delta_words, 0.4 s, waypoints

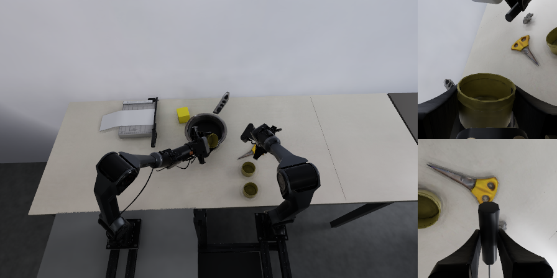R 255 903 522, 24 94 25, 55 -35 76, 22. L 9 871 535, 73 36 58, 20 70 -69, 60. Camera 1031, 0 85 53, 100 0 0

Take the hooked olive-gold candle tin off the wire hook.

R right 29 down 51 near 34 tipnear 14 ccw 4 tipleft 1 close 22 L right 20 down 7 near 21 tipaway 3 tipright 7 close 40
